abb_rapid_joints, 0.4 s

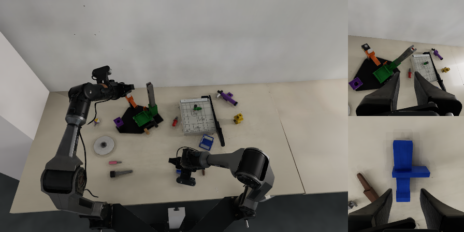R joints 59 98 -47 -18 38 -92, 185 -73 25, 20 -2 -98, 27 96 3, 44. L joints -9 90 -93 -25 57 0, 418 167 329, 59 -43 -68, -17 -89 42, 22. Camera -130 5 992, 53 -3 -85, -6 -100 0
T_ROB_R: MoveAbsJ [58.9,98.0,-47.0,-18.0,38.4,-92.4], vmax, fine, tool0;
T_ROB_R: g_MoveTo 43.7;
T_ROB_L: MoveAbsJ [-9.3,89.8,-93.1,-25.3,56.9,0.5], vmax, fine, tool0;
T_ROB_L: g_MoveTo 21.9;

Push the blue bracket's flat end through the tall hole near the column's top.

T_ROB_R: MoveAbsJ [58.7,99.1,-47.1,-17.7,39.3,-92.4], vmax, fine, tool0;
T_ROB_L: MoveAbsJ [-9.4,89.2,-93.3,-25.1,57.2,0.3], vmax, fine, tool0;
T_ROB_L: g_MoveTo 22.7;
